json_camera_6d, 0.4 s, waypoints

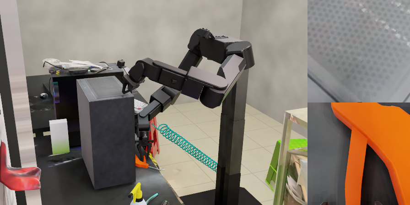R -50 299 2017, 4 98 -18, -100 3 -9, 32. L -132 -50 1647, -54 63 56, 50 -29 82, 0. Camera 993, 0 -94 -34
{"right": {"position": [-0.050, 0.299, 2.017], "rotation": [0.079, -0.180, -0.981, -0.996, 0.030, -0.086], "gripper": 0.032}, "left": {"position": [-0.132, -0.050, 1.647], "rotation": [-0.674, -0.722, 0.155, 0.500, -0.291, 0.816], "gripper": 0.000}}

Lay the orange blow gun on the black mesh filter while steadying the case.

{"right": {"position": [-0.050, 0.306, 2.019], "rotation": [0.071, -0.175, -0.982, -0.997, 0.027, -0.077], "gripper": 0.000}, "left": {"position": [-0.131, -0.043, 1.652], "rotation": [-0.679, -0.715, 0.164, 0.506, -0.295, 0.810], "gripper": 0.000}}
